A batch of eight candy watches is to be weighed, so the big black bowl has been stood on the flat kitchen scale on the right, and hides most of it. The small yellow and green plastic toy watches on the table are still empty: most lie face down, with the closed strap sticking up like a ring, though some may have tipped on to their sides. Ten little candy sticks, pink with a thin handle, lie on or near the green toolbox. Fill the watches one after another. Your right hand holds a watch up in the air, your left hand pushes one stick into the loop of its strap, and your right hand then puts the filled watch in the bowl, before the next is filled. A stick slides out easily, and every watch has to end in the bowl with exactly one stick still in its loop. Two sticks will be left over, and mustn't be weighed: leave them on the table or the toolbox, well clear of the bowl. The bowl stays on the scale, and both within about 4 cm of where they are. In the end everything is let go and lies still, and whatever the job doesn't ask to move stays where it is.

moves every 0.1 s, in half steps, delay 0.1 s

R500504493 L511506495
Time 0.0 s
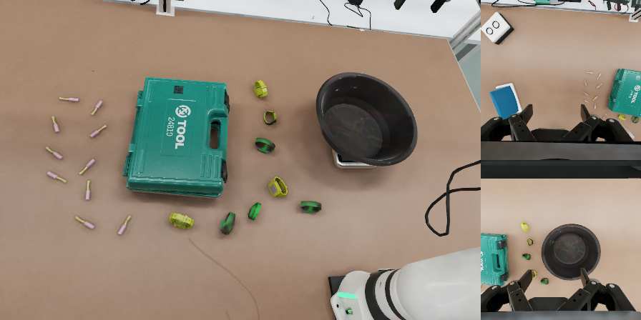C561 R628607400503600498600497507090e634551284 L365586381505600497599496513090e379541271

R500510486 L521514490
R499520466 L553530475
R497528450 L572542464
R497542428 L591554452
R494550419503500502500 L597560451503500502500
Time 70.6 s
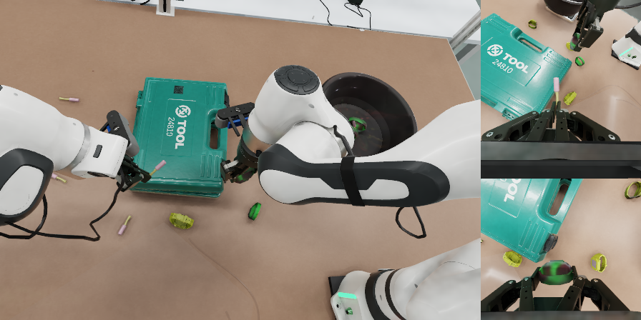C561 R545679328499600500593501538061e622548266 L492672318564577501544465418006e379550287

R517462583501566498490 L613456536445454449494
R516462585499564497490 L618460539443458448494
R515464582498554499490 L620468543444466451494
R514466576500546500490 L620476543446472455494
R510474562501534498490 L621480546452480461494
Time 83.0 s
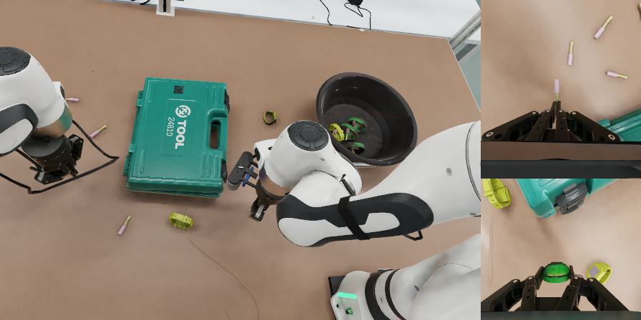C561 R559699314500600500548500588051e621549268 L445698328511599501549494587006e394546280

R491436561500556500490 L614438498508530459494
R487440571498564499490 L615440499510534456494
R485448569498570499490 L611442499514534454494
R491474539500540500490 L565466500508518469494
R494474539500538500490 L561470502512518472494e497502508
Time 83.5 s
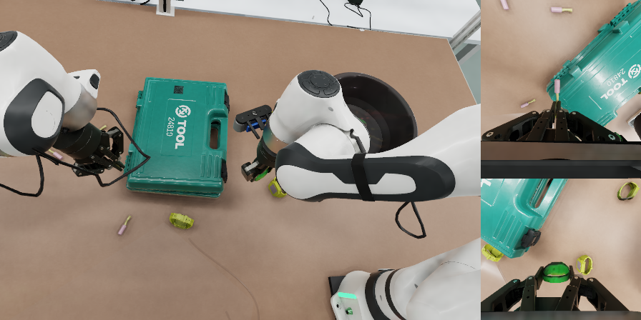C561 R557684330500600500586500550051e624548265 L474682328545589501564467569006e393544276

R496486521500530500490 L545480501510516481494e502502504
R491468547500540500490 L578462499514518468494
R492484526498530499490 L544480498512516479494
R490472548500538500490 L570468506515516469494
R494484527500530500490 L546482504513512480494
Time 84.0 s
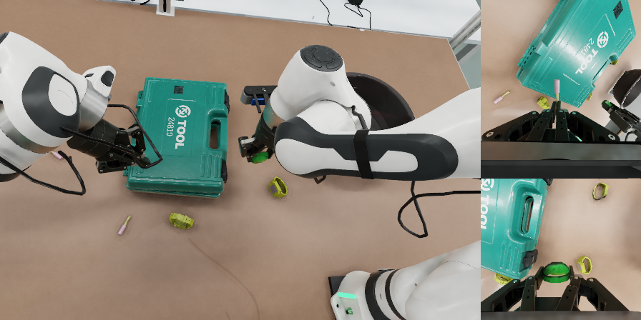C561 R555678339500600500598500519051e624548267 L489675328564577501564446554006e392545280

R492470548500540500490 L570468506517514471494
R495482526498530499490 L545480501514514478494
R491470547498532499490 L567472508516512472494
R494484527498524499490 L546484506516510479494
R491472547500530500490 L572474507519510472494
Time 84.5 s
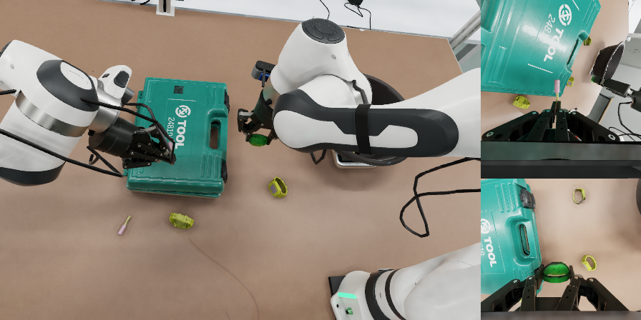C561 R553672348500600500599500488051e623548269 L505668329580560501556426537006e387552291

R495484526500522500490 L552482505516508479494
R494478534501518498490 L583476512520508473494
R493478536500524500490 L605476519529514467494
R492478538500518500490 L633478528530512462494
R496486524498510499490 L626494535528508468494e568556535
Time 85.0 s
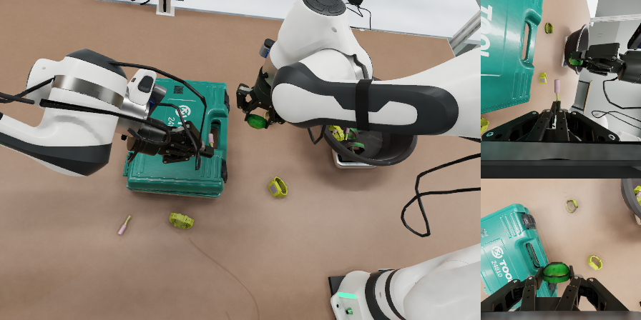C561 R552666358500600500594500467051e623549273 L527661332593536501536408515006e390561303

R496496507 L608500536521502475494e566554527
L595502534514500483494
L562506526507500493494
L539506521
L514500507
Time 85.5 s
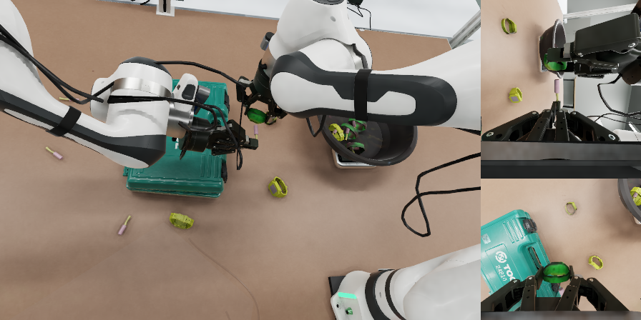C561 R551665359500600500593500464051e622550274 L551662339598520502520402501006e404575310

L505496503
hold
hold
L501496498
L501496498
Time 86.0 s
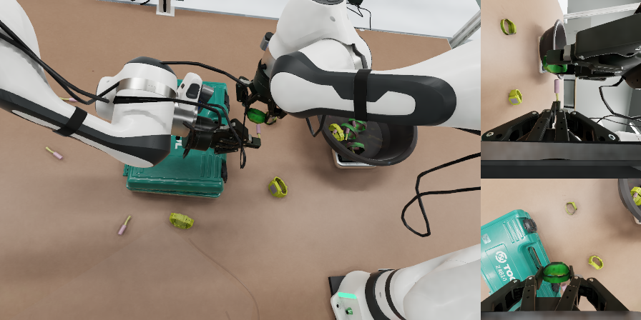C561 R551665359500600500593500464051e622550274 L552663340598521502521402501006e406576310

hold
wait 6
L497500508
L496500517
L496500531
L499502538
